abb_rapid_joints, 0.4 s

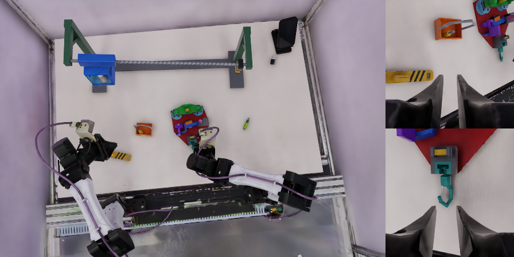R joints 65 84 48 -23 29 57, 185 -27 78, 61 21 -76, 8 -98 -20, 28. L joints 26 60 50 -50 45 13, 239 292 186, 62 -49 -61, -19 -85 48, 17. Camera 40 21 1391, 19 -3 -98, -10 -99 1
T_ROB_R: MoveAbsJ [65.3,84.4,47.8,-23.2,28.8,57.3], vmax, fine, tool0;
T_ROB_R: g_MoveTo 28.1;
T_ROB_L: MoveAbsJ [25.9,59.7,50.5,-50.4,45.0,13.3], vmax, fine, tool0;
T_ROB_L: g_MoveTo 16.6;

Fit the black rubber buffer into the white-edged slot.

T_ROB_R: MoveAbsJ [65.5,84.3,49.1,-24.2,29.7,58.7], vmax, fine, tool0;
T_ROB_R: g_MoveTo 27.6;
T_ROB_L: g_MoveTo 17.3;
